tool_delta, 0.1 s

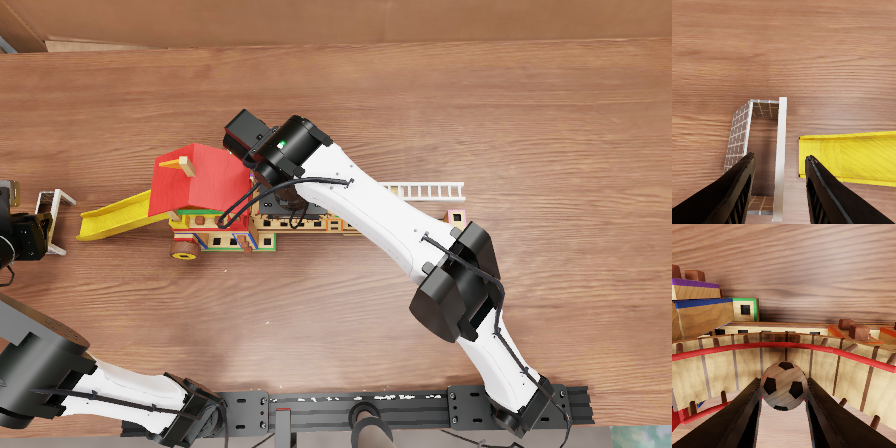R -73 737 294, -6 99 12, 100 6 1, 29. L -529 772 287, 1 70 71, 100 -2 1, 37. Camera 872, -1 94 34, 100 1 0

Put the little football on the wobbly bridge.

R501500512499498500471 L500500500500500500501
